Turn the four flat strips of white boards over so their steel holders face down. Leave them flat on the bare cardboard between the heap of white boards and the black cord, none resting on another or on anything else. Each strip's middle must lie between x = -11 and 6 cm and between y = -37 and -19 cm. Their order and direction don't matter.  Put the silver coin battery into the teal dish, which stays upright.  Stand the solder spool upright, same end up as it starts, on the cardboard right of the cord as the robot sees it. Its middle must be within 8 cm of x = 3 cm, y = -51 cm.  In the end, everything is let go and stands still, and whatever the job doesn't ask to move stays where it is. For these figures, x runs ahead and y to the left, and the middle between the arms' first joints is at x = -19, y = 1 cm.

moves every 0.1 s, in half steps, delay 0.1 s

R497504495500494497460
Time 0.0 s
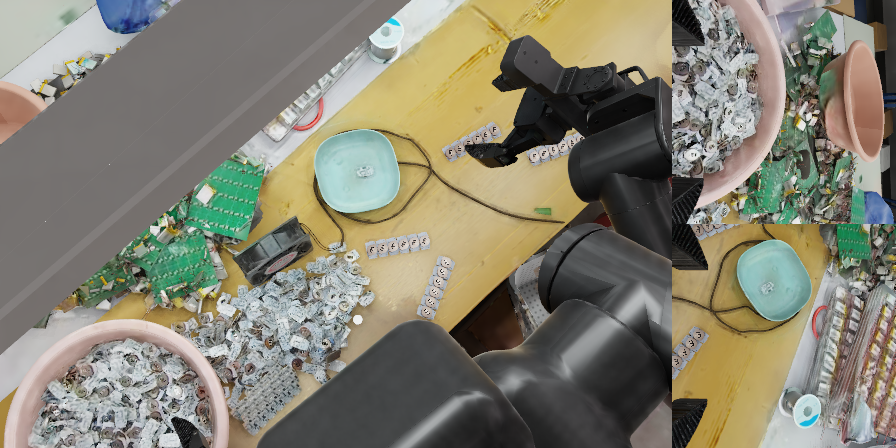C577 R554750351448582525541498591105e607698255 L432752235454559567583500556105e510680131

R495508491498488496460
R484528465498466486460
R475544445498446476460
R462564419497436468475e556452552
R456574407500434462485e548456565
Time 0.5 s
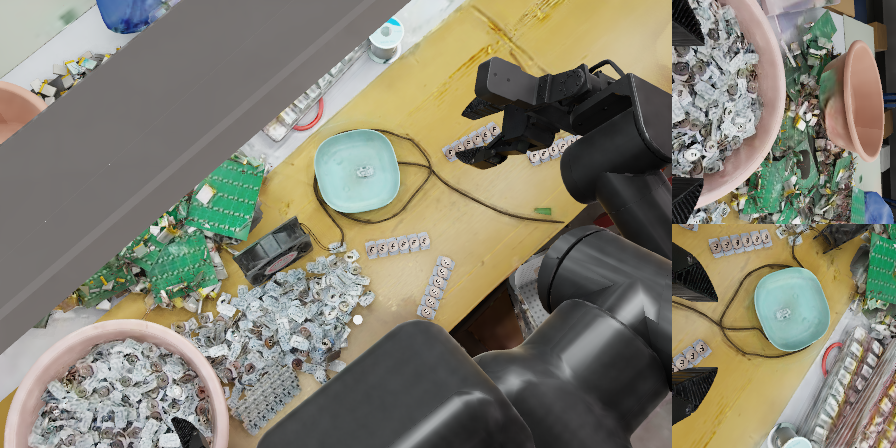C577 R548758342456589509508494599049e611695262 L432752235454559567583500556105e510680131

R451578393499446459494
R446576394501462460500
R442572396498482463500
R439568399497496465500
R446554420495504474500
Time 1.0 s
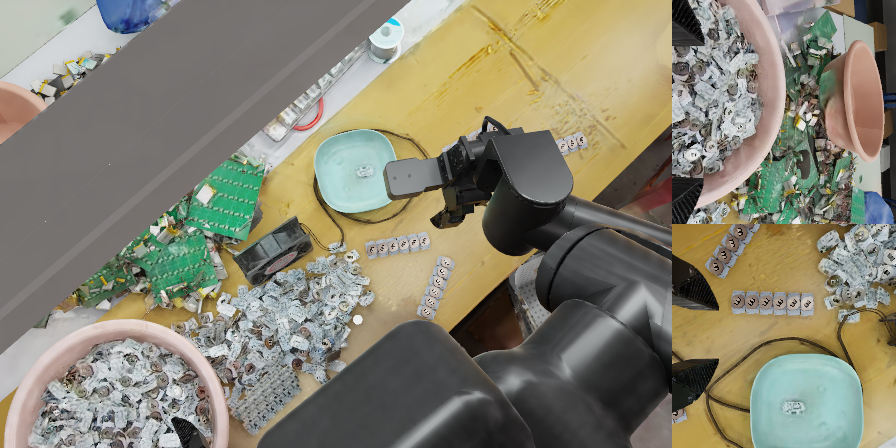C577 R538776319491600502482497598044e610694276 L432752235454559567583500556105e510680131

R457542438496508482500
R477522472499508489500
R487510485e475520483
R494502501e490510480
R502504494
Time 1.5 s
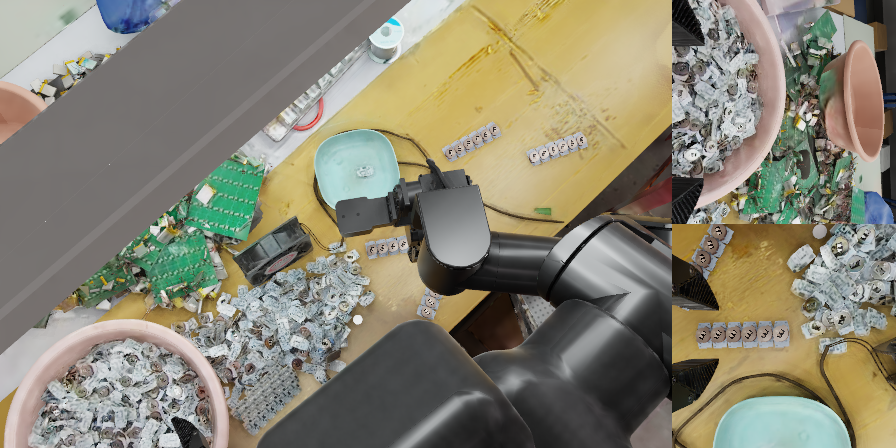C577 R532782311500600500485500599044e599702279 L432752235454559567583500556105e510680131

R503502500
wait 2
R503508500500500500494
R502512501500500500494
R500530500500498500495 Le466494479
R498546503500496500500 Le455492473
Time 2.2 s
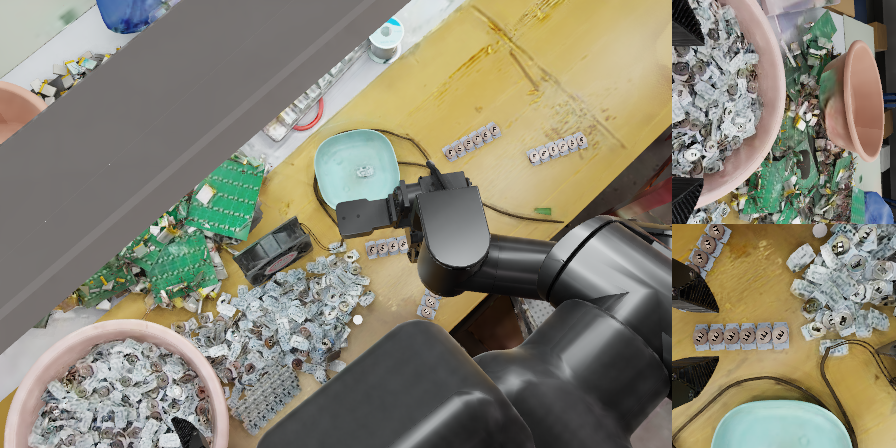C577 R532785312499600501485499599038e598703277 L432751235454559566582500557105e509680130

R501544498e487512475 L504502501
R502534501498498499500e488510480 L504502501
R502522501
R503512502 Le471494485
R502504501 Le466492481
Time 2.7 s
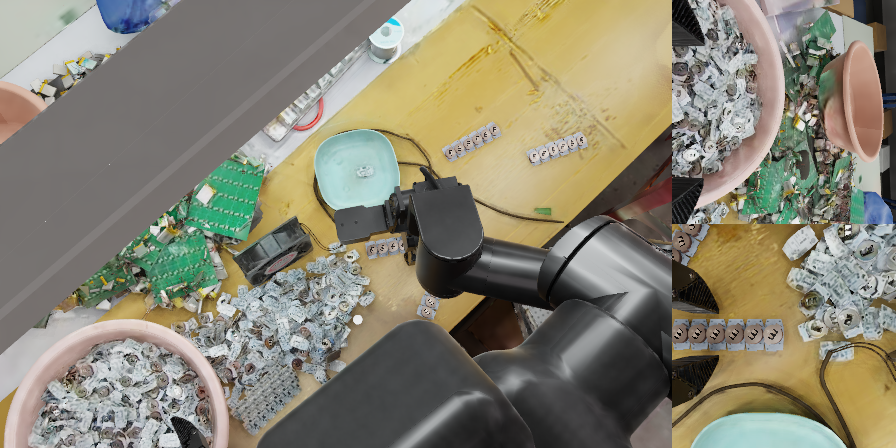C577 R532792312500600500483500598038e596705273 L432751235454559566582500557105e504679127

R500502500 L503502500
R500504500500500500489 L504504498
R501506498500500500489 L501502498
R501504498500500500475
R501504498500500500480 Le485496493
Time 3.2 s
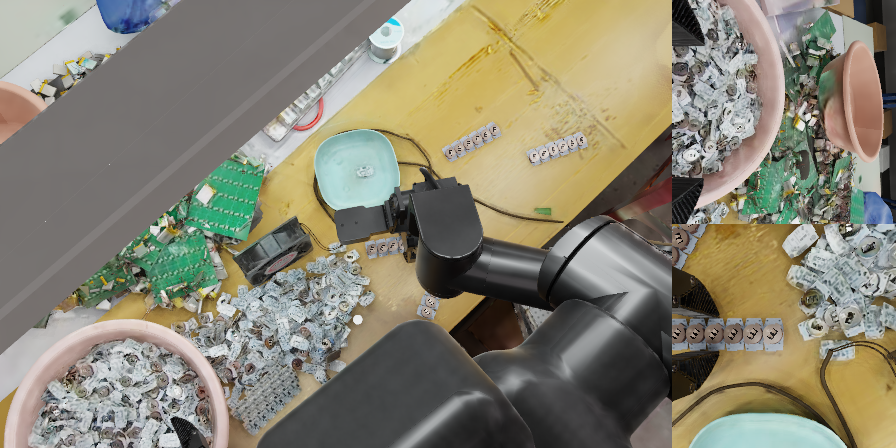C577 R532793312500600500483500598027e596705273 L432752235454559567582500557105e500678125

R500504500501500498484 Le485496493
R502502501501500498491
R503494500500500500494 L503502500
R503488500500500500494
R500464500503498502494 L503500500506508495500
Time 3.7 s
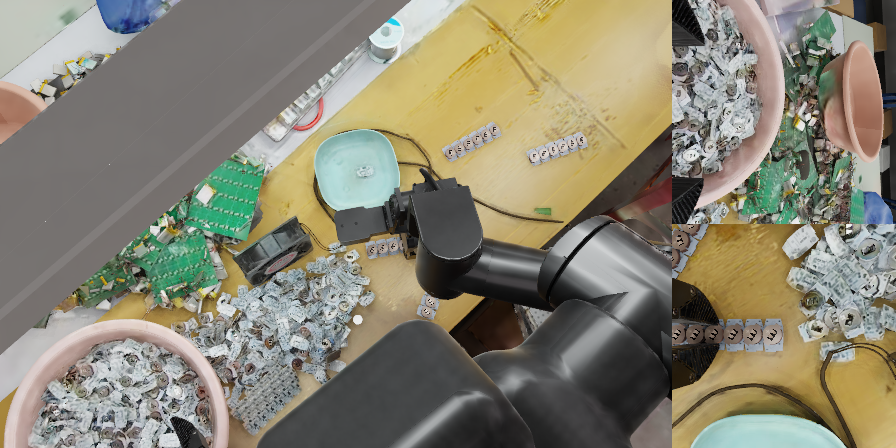C577 R532792312500600500483500599016e598704273 L432751235454559567583500556105e496677123

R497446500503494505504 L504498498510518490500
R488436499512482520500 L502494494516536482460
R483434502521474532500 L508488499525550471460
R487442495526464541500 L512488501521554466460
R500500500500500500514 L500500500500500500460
